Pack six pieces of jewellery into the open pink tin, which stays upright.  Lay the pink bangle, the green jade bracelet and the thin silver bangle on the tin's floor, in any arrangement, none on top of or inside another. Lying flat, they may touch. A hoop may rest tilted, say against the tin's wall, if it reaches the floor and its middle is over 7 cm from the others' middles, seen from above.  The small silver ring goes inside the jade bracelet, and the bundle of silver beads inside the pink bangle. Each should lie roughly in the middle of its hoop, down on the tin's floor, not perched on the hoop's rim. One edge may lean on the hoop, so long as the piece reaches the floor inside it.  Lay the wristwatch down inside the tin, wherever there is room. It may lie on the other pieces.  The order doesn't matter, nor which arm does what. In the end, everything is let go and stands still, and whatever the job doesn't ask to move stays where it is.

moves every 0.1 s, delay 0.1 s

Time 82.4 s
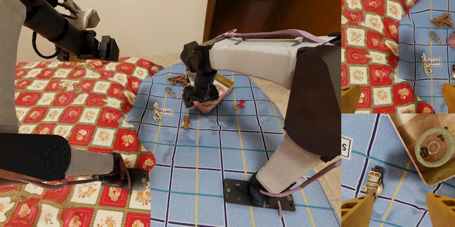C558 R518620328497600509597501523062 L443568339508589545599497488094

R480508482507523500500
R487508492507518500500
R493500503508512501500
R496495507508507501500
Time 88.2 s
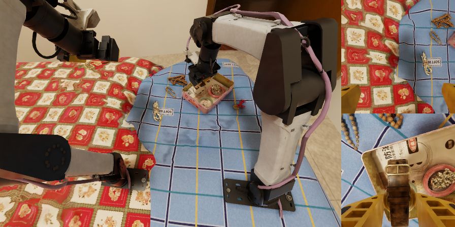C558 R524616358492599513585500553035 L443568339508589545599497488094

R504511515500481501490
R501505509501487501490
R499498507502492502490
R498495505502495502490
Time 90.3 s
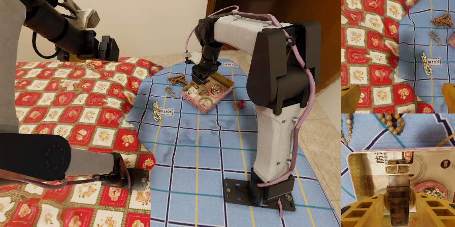C558 R526620363489599510573501569036 L443568339508589545599497488094

R505531503
R506545501
R503545501
R500539502
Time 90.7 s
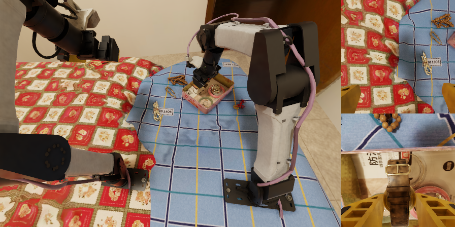C558 R528627363489599510573501569036 L443568339508589545599497488094

R498529503
R499522503
R499520500
R500521498
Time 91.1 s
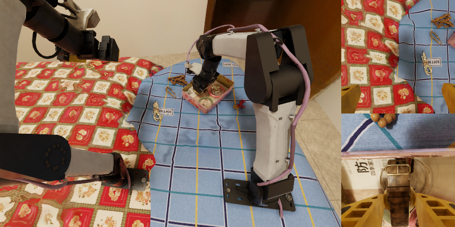C558 R528634364489599511573501569036 L443568339508589545599497488094

R500518496
R500514496
R500507497499499500514
R500503497498499500510
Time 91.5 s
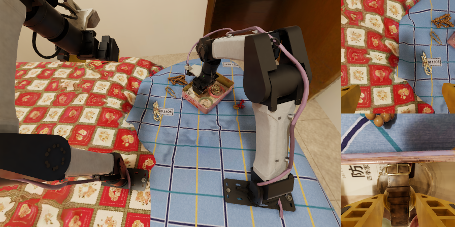C558 R528637364489599512573500569036 L443568339508589545599497488094

R500503496498499500509
R501503496
R501503497
R501503497
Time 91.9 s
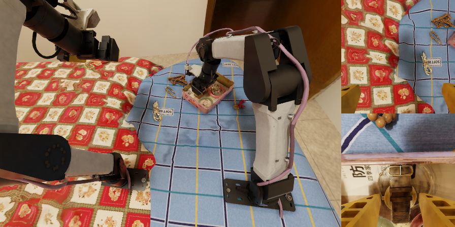C558 R527637364488599512572501569045 L443568339508589545599497488094

R501503497
R501503497
R501503497
R500503497
R500503498
R500503498
R500502499
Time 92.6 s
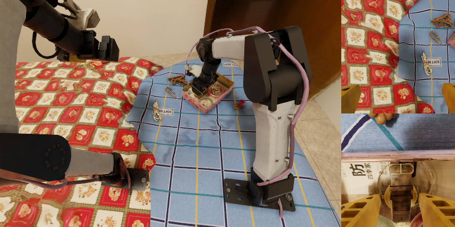C558 R528638364488599511572501570045 L443568339508589545599497488094

R500502499
R500502499
R500502499
R500502499
R500502499
R500502499
R500502499
R500502499
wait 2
R500490499
R500479499
R499453500
R499432501
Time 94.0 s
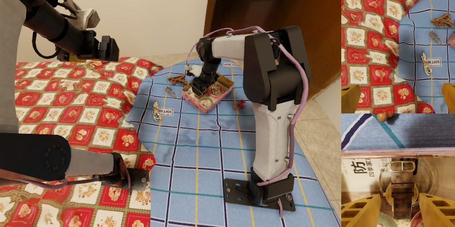C558 R528636363489599509572502569045 L443568339508589545599497488094

R503418489501500500520
R507415472501500500520
R511426457499500499533
R512437453499500499522
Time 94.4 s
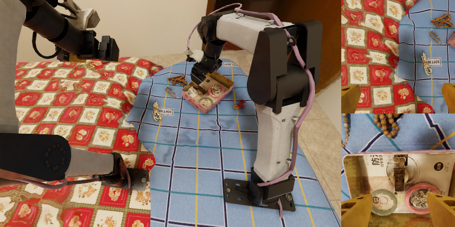C558 R528616363488599511572501570069 L443568339508589545599497488094

R510455462499500499520
R509471469498500499509
R506486479498500499505
R505493485
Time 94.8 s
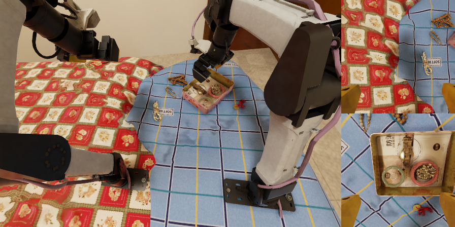C558 R530602354488599511572501570094 L443568339508589545599497488094

R504494490
R503491493
R503490494
R503490494
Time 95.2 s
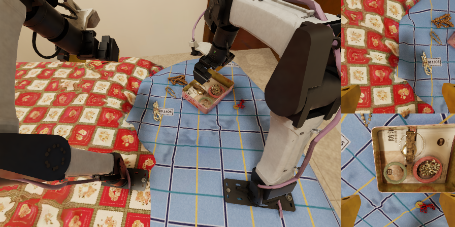C558 R531603352489599509572502570094 L443568339508589545599497488094

R502490495
R502490495
R502490495
R502490495
R502490495
R502491495
R502493496
R502494496
R502494496
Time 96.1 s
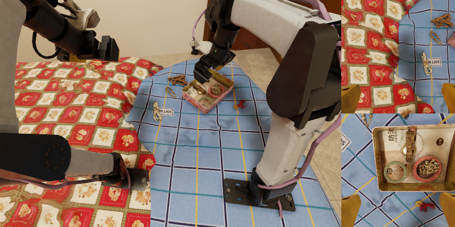C558 R531602352488599509572502570094 L443568339508589545599497488094

R502494496
R502494496
R502495497
R501496498
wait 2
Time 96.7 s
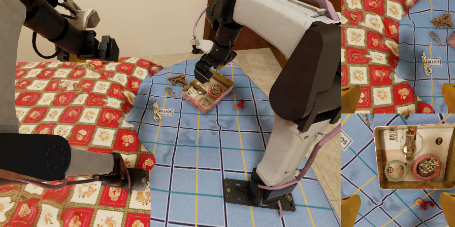C558 R531600351488599511572501570094 L443568339508589545599497488094

hold
hold
hold
hold
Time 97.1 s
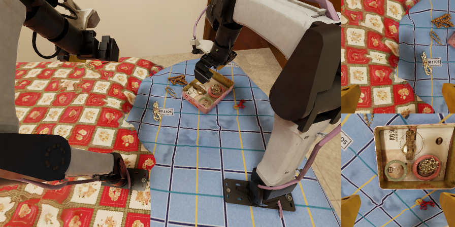C558 R531600351488599510572501570094 L443568339508589545599497488094

hold
hold
hold
hold
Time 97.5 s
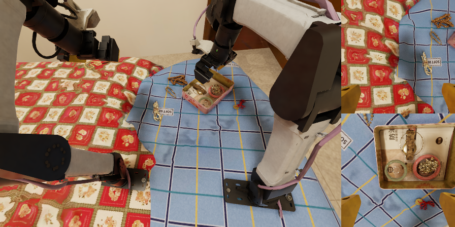C558 R531600351488599510572501570094 L443568339508589545599497488094

hold
hold
hold
hold
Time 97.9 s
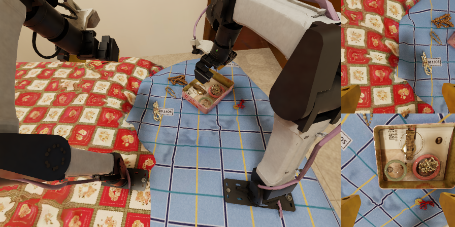C558 R531600351489599510572501570094 L443568339508589545599497488094

done
